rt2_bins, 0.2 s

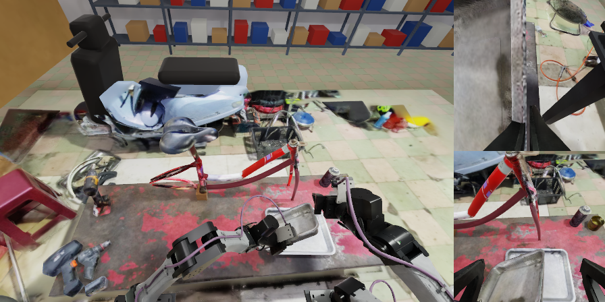R 277 -299 498, 83 -3 -56, -2 -100 3, 90. L 199 -213 239, -3 -87 -49, -99 -5 15, 2. Camera -44 80 1101, 66 -4 -75, -3 -100 3

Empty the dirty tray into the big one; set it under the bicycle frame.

0 128 128 128 128 128 128 0 138 135 111 142 122 135 255
